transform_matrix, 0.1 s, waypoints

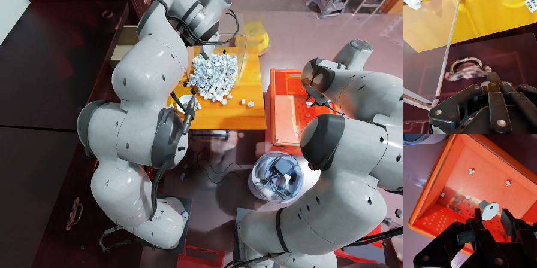R 629 -418 53, 1 -3 -100, 83 56 -1, 35. L 678 255 262, 12 60 -79, -98 21 1, 1. Camera 67 0 845, 36 12 -92, 16 -98 -7
right matrix: -0.559 0.829 0.013 0.629 0.829 0.559 -0.032 -0.418 -0.033 -0.007 -0.999 0.053; gripper: 0.035
left matrix: -0.170 -0.978 0.124 0.678 -0.772 0.211 0.600 0.255 -0.613 0.006 -0.790 0.262; gripper: 0.001

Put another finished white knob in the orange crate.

right matrix: -0.577 0.817 -0.002 0.629 0.817 0.577 0.000 -0.380 0.001 -0.002 -1.000 0.059; gripper: 0.058
left matrix: -0.159 -0.979 0.125 0.671 -0.753 0.202 0.627 0.292 -0.639 0.006 -0.769 0.270; gripper: 0.000
